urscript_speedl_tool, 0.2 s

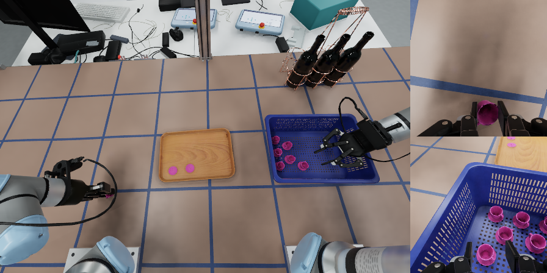R 382 598 178, -71 67 -22, -29 1 96, 43. L -391 649 68, 29 95 8, 92 -30 27, 28. Camera 697, -4 91 41, 100 5 0

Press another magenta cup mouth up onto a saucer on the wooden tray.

speedl(in_tool([0.000, 0.000, 0.000, 0.00, 0.00, 0.00]), a=5) # right
rq_move(128) # right
speedl(in_tool([0.001, 0.003, 0.000, 0.00, 0.00, 0.00]), a=5) # left
rq_move(198) # left
